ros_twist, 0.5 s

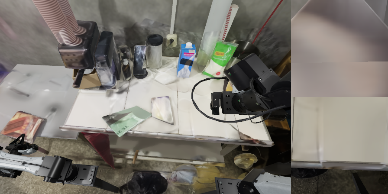R 219 -235 425, 45 2 -89, 5 -100 1, 98. L 182 795 23, 99 11 -5, -5 0 -100, 29. Camera -77 -1 868, 58 9 -81, 9 -99 -4

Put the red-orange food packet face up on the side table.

right_twist: {linear: {x: 0.000, y: 0.000, z: 0.000}, angular: {x: 0.00, y: 0.00, z: 0.00}}
right_gripper: {position: 0.098}
left_twist: {linear: {x: -0.001, y: -0.001, z: -0.002}, angular: {x: -0.02, y: 0.01, z: 0.01}}
left_gripper: {position: 0.068}
